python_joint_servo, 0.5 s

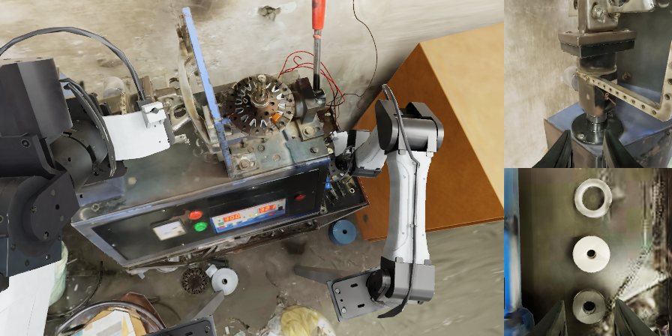R joints -20 170 70 32 -8 -18, 369 -339 2, 39 1 -92, 0 -100 -1, 33. L joints -13 79 90 -59 -6 81, 357 168 615, 67 -4 -74, -75 1 -67, 22. Camera 122 17 1015, 28 -7 -96, -26 -97 0
right.servo_j([-0.346, 2.969, 1.220, 0.552, -0.144, -0.313])
right.gripper.move(0.033)
left.servo_j([-0.220, 1.385, 1.575, -1.032, -0.097, 1.417])
left.gripper.move(0.022)

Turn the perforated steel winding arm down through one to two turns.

right.servo_j([-0.344, 2.975, 1.238, 0.551, -0.139, -0.313])
